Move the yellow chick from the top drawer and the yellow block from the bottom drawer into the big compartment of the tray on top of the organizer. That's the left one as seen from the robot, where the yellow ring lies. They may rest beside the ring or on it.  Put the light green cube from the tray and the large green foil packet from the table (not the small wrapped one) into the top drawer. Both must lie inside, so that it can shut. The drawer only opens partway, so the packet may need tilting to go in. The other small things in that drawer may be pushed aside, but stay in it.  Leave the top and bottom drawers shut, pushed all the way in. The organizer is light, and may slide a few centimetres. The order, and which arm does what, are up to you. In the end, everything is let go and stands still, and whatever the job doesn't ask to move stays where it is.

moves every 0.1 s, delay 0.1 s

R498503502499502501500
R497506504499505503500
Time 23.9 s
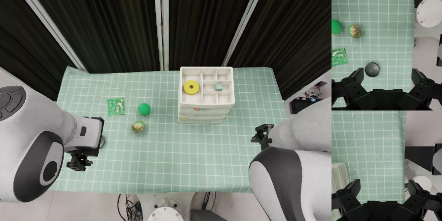C568 R567644272500600497493497400085e560557156 L440644278502600499496499400085e435557161

R493513508497511506486
R490521513496516510486
R489527517495520512478
R489532520494522513487
R489533522493524513477
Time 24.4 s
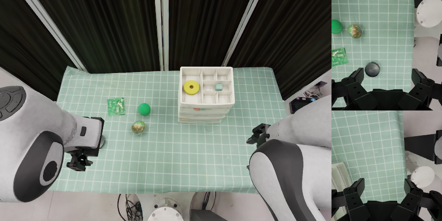C568 R564648274490599496480494402067e560556160 L440644278502600499496499400085e435557161

R488533523493524514485
R488532523493524514477
R489531523493524514483
R489531523492525513481
R489531524492525513489
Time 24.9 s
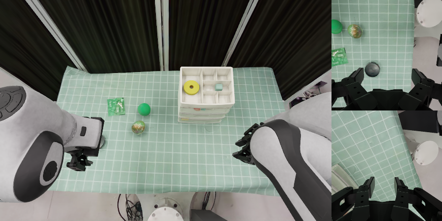C568 R559658280472596494455481412036e562552173 L440644278502600499496499400085e435557161

R488532524492524513479
R488532524493524513488
R487533524493524513478
R487533523493524513486
R486533523492524513486
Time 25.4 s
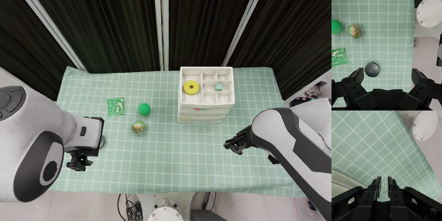C568 R555667286456590498438468428014e563550185 L440644278502600499496499400085e435557161

R486533523492523513493
R486533524492523513500
R487533524492523513500
R487534524493523512500
R488535524493523512499
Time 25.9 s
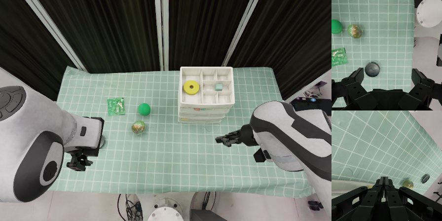C568 R549676292441580506428451451002e564550199 L440644278502600499496499400085e435557161

R488535523493522512499
R489536523493522512499
R489536523494521512499
R490537523494521511499
R489538523494521511499
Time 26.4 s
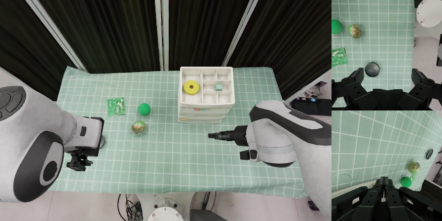C568 R544686299431570519428435478002e564553212 L440644278502600499496499400085e435557161

R488538523494521511499
R487538522495521511499
R487537521495520512499
R488533520495518511499
R489529519496516510499
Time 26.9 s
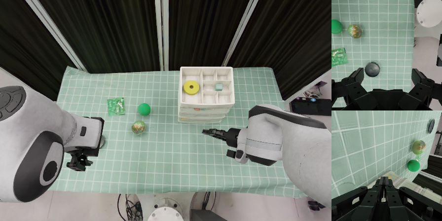C568 R540697307429560537437423506002e564558226 L440644278502600499496499400085e435557161

R491525522497511507499
R493522523499506505499
R495517520500503503499
R496515519
R496514517
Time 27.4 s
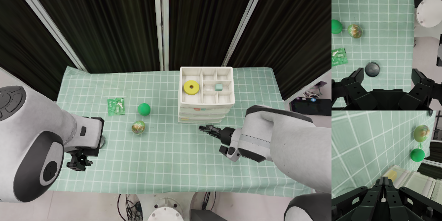C568 R539703312430557543443419515002e564563234 L440644278502600499496499400085e435557161

R496513515
R496512514
R496511511
R496511511
R496512510
